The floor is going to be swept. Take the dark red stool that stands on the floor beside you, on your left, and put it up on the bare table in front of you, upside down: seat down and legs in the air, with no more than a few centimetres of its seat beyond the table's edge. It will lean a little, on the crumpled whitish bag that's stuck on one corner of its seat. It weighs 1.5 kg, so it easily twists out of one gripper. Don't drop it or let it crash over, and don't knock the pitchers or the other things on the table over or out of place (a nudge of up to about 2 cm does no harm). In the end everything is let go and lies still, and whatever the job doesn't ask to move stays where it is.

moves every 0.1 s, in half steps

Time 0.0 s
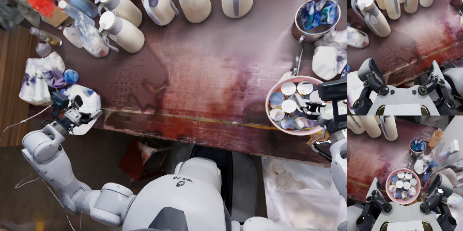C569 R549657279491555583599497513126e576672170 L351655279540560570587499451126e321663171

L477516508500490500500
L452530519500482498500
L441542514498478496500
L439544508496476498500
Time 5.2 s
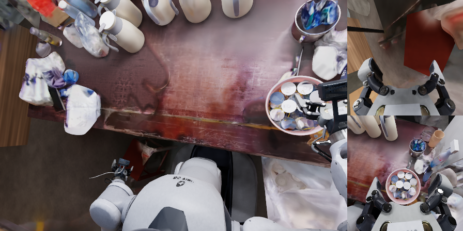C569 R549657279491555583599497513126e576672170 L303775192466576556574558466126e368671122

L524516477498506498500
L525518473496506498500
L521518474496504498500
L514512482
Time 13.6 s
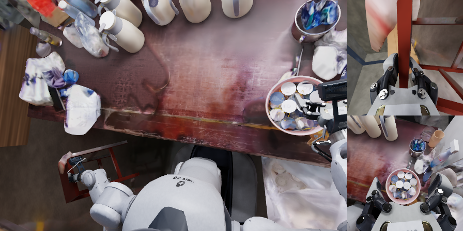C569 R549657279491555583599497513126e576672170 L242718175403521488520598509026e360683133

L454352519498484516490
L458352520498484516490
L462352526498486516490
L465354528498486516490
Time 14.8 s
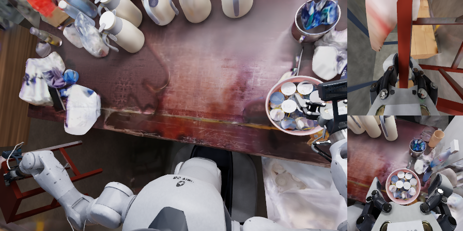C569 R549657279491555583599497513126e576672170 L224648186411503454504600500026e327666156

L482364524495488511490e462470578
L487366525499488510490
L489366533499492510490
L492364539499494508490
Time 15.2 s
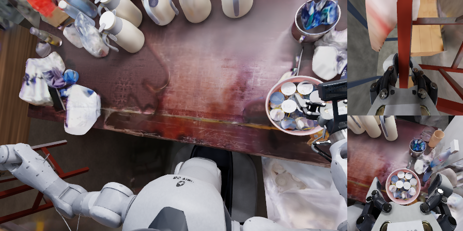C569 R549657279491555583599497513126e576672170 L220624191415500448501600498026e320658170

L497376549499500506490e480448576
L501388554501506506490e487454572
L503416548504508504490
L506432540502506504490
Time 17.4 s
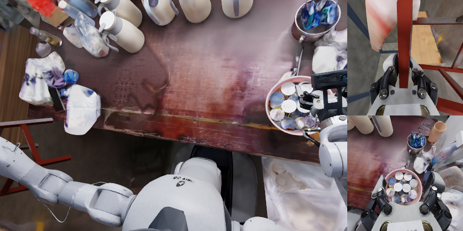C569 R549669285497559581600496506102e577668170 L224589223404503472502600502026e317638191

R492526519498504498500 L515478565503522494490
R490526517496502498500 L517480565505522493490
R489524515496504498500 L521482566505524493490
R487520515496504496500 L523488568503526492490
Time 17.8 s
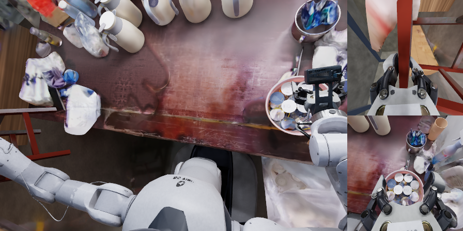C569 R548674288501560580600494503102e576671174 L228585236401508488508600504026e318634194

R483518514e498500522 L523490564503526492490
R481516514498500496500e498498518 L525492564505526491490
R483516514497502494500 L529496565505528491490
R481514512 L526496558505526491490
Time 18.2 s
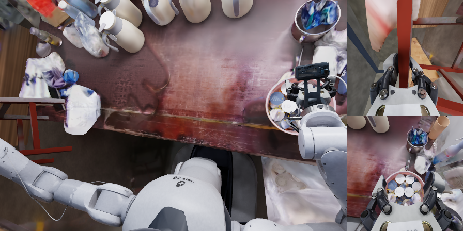C569 R544677291503562579600492502102e575672179 L233585250401514507514599503026e318631195

R479514510498500496500 L528498555505526491490
R479514510 L532502557505526489490
R477512510500500496500e498494516 L532502555503524490490
R479512510499500494500e500490516 L534500553503524490490
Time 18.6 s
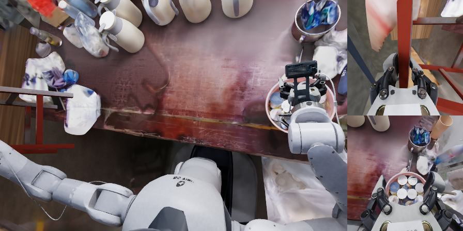C569 R541680293506562578599489502102e574673183 L240585262405520524521598501026e319629197

R477512510499498494500 L538506554505526489490
R473512509500498496500 L538506554505526489490
R473514509499498494500 L541506552503524488490e501482494
R471514509499498494500 L543508552503524488490e503480494
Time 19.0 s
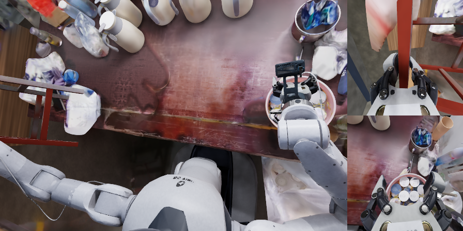C569 R536682295508562578599484502102e573674187 L248588274413527541528596497026e319627197

R469516507499498494500e496494519 L543506548503524488490
R467516507501498494500e498492516 L547504544503520488490
R469514507503496492500 L553506547503520488490
R467516507501496494500 L553506545503520488490
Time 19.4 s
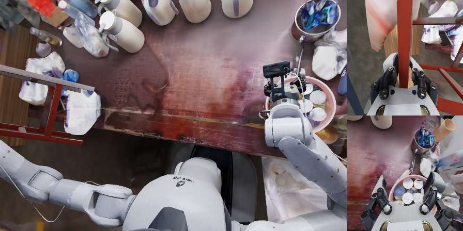C569 R530686297510561579598479503102e571674191 L258589284422534553535593493026e320624197

R467516507501496494500 L557508542501518488490
R464518506501496494500 L558506540501516488490
R466520503501496494500 L558504540499516488490
R466520503503496494500e495494515 L560504536499514488490
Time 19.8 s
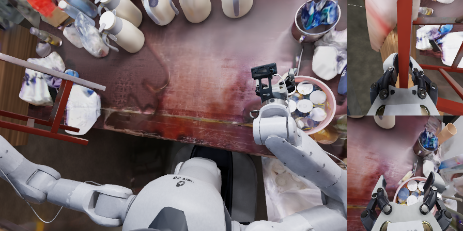C569 R524689298511559580597475505102e569676194 L271591293432540561541590486026e321620199

R466520503503496494500e495494515 L562506532499512488490
R468518503503494492500 L561506530501512488490e508472497
R466518501503494494500 L563504530501512488490e510468497
R464520500505496493500 L563498524499510488490
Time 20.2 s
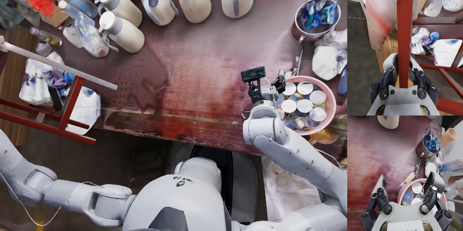C569 R519692299512557582595470507102e568676197 L283593299439545565545587482026e323616199

R464522500503496494500 L561498522499508488490
R462526498503494494500 L565500524499508488490
R466522497505494493500 L565504522497508488490
R465524495503494494500 L565504524499508488490
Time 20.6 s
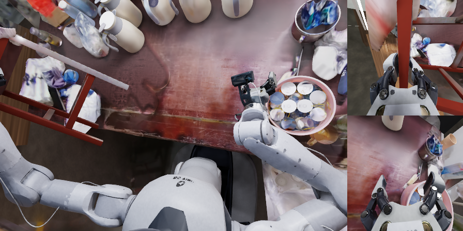C569 R512697299512552584593464508102e565678199 L298595305446552567550583476026e326610201

R463522496505494493500 L565502522499506488490e520462498
R461522496505492493500 L566502517497506488490e522456496
R461522494505492493500 L562496514499506490490
R461518494505494493500 L560496514499504488490
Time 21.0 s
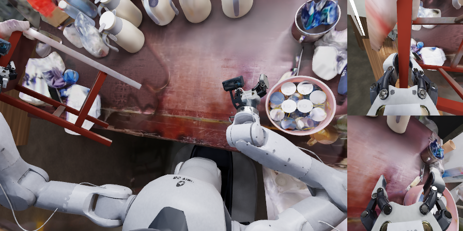C569 R505700299512547587591459510102e563681201 L312596309452557567553579470026e330603202

R459518494505494493500 L566500515499506486490
R459518494505494493500 L566498515499506488490
R457516494507492493500 L566498513499506488490e530458497
R455514495507492493500e474532505 L568498515499506488490e536454496
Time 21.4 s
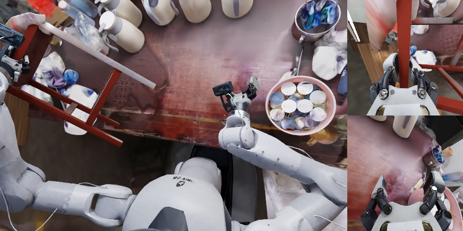C569 R497702298510541591588454512102e559684204 L328599313459562567556575465025e336596205

R455514496507494493500e470536505 L557494510499502490490
R451512497506494495500 L557494510499502488490
R448508499508492495500 L564498514499504486490
R446504499509492493500 L566496513501504488490e534468503
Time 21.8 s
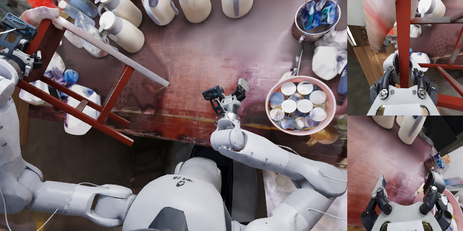C569 R488703298507535593586450513102e554689206 L339600316463566566558571461025e341591207

R442502500509492493500e459532510 L565496511501504488490e538466500
R438498502509492493500e453536509 L561494510499504488490
R440498502508494495500 L559492510499504488490
R436492502510492495500 L564494514501504488490
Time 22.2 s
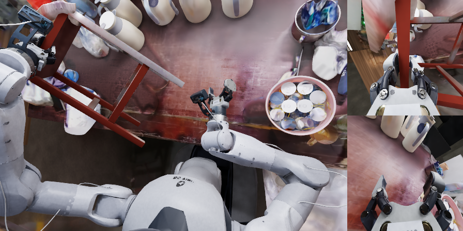C569 R474701299503527596582444513102e545695209 L356603318469570564560567456025e350585209

R430486503510490495500 L568494513501504486490e539476506
R430482505512492495500e449524511 L567494511501504486490e543476506
R432478503514492495500e446528507 L559490510501500490490
R435486497510492495500 L553490511501500488490
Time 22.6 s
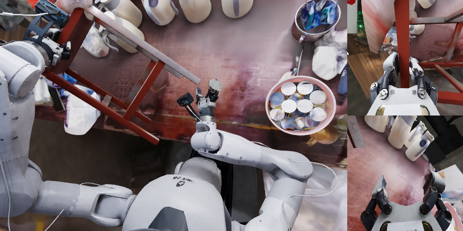C569 R460697299498518598579440513102e535698212 L370605320474573563562563452025e358582211

R443484498510492495500 L553492511501504488490
R456488498508494497500 L541486508503502488490
R468490497506496497500e478512498 L531486507503500488490e526486497
R473490495506496497500e479516494 L525484508503500490490e528486495
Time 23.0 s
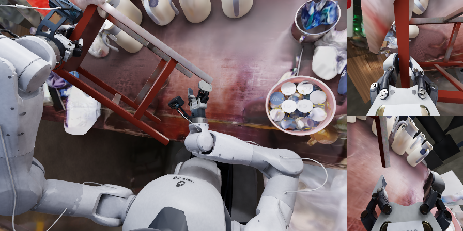C569 R452694298494512599576437512102e530699214 L380607322478576562562559449025e363580214

R479494494504496500500 L517480506503500494490
R484496498504496500500 L511478505503498492490
R486496497 L510482503503500490490
R488498497 L508482503505500489490
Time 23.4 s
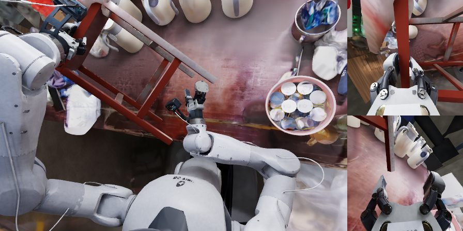C569 R449693298492510599576436512102e528701213 L382607322478576561562559449025e366579214

R490498497502498498500e489512491 L508480503505500491490e511490489
R492498497e491514487 L510482503503500492490e515490490
R494502497 L504478504505498493490
R492498497502500500500 L500476504505498491490
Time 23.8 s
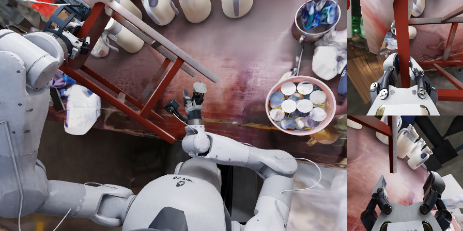C569 R447692297491509599575435512102e526702212 L385608323479576561562558448025e369578214

R494498499 L504476504505500489490
R496502498 L502478502505500489490
L500478502505498491490e503494492
L498478502505498491490e503494492
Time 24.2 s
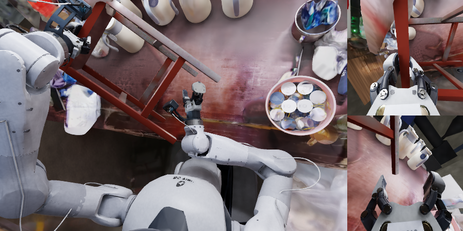C569 R446692297491508599575435512102e525702212 L386608323480577561563558448025e370578214

L496476502505500493490
L494474503505500491490
L496474502505498491490
L498480500505498493490
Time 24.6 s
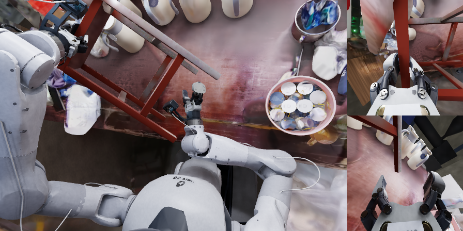C569 R446692297491508599575435512102e525702212 L385606323481576562564557449025e370578213

L500490500
hold
hold
hold
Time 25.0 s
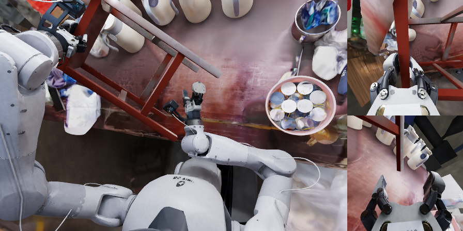C569 R446692297491508599575435512102e525702212 L385605323482576563565557450025e369577213

hold
R493510527502498502500
R483520554
R487522568502500502500
R487516570
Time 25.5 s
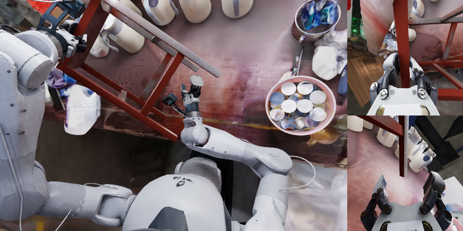C569 R443696307489507599576436513102e521702214 L385605323482576563565557450025e369577213

R489514569502500502500
R491510567
R498504544
R500500536
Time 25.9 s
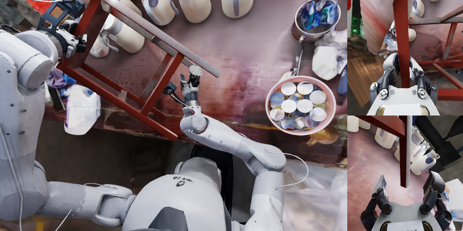C569 R441699318489506599576437512102e516700217 L385605323482576563565557450025e369577213

R496498537
R498498536
R499498530502500502500
R500498522
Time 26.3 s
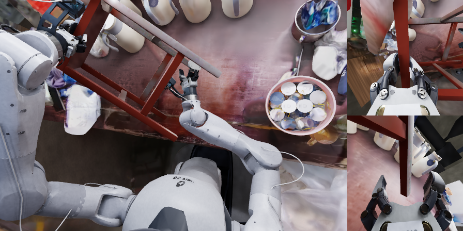C569 R440699324489506599577437512102e513699219 L385605323482576563565557450025e369577213

R502498518
R500494516
R500494516
R500496516
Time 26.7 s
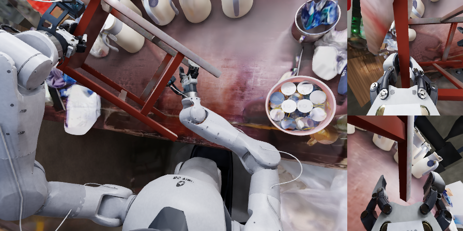C569 R440699327489506599577437512102e512698219 L385605323482576563565557450025e369577213

R500496516
R500496516
R501494510
R500496504
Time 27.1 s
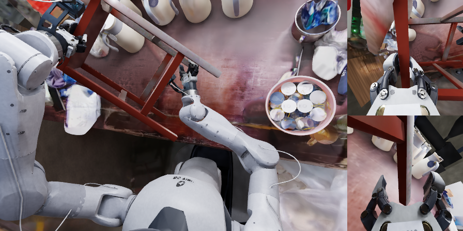C569 R440699329489506599577437512102e511697220 L385605323482576563565557450025e369577213

R500496502
R500496502
R500496502
R500496502
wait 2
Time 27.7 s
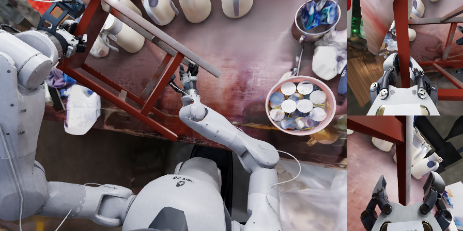C569 R440699329489505599577437512102e511697220 L385605323482576563565557450025e369577213

hold
hold
R500500500500500500460
R500500500500500500460
R500500500500500500460
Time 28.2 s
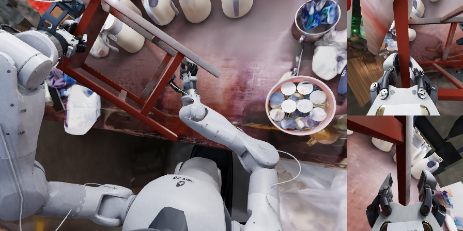C569 R440699329489505599577437512063e511697220 L385605323482576563565557450025e369577213

R500500500500500500460
R500500500500500500460
R500500500500500500460
R500498500500500500471
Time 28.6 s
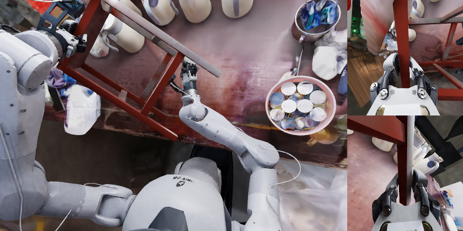C569 R440699329489506599577437512030e511697220 L385605323482576563565557450025e369578213

R500498500500500500471
R500500500500500500471
R519480510507502493490 L491500495507504493490
R536462522513506485490 L483500490513506487490
R547452525516506478490 L476504486514506482490
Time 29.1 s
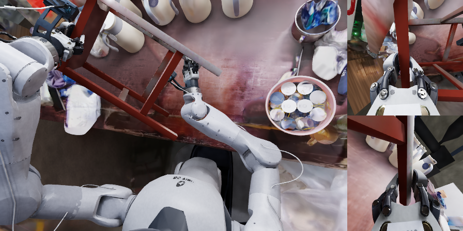C569 R443695331491502600574433508030e512696221 L384604322488573567567556451025e364578209

R549450523516506478490 L476508486514504480490
R546452521514506478490 L480512486514504482490
R546452517512504479490 L482514486512504483490
R552448515512504479490 L484518485512504481490
